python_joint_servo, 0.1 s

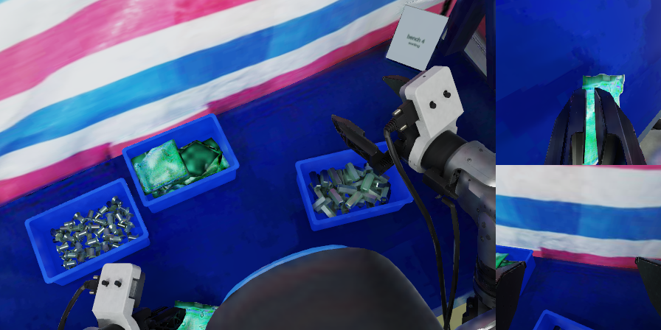R joints -13 -22 -34 -47 30 70 25, 298 -199 210, 91 29 -29, 29 -96 -4, 82. L joints -8 42 7 -28 -72 85 -2, 180 97 52, 19 -66 -73, -43 -73 54, 6. Camera 57 49 768, 36 -15 -92, -38 -92 0
right.servo_j([-0.221, -0.380, -0.587, -0.829, 0.516, 1.218, 0.431])
right.gripper.move(0.082)
left.servo_j([-0.136, 0.738, 0.122, -0.485, -1.251, 1.484, -0.039])
left.gripper.move(0.006)

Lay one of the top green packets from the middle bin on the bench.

left.servo_j([-0.053, 0.819, -0.010, -0.426, -1.132, 1.311, -0.197])
left.gripper.move(0.000)
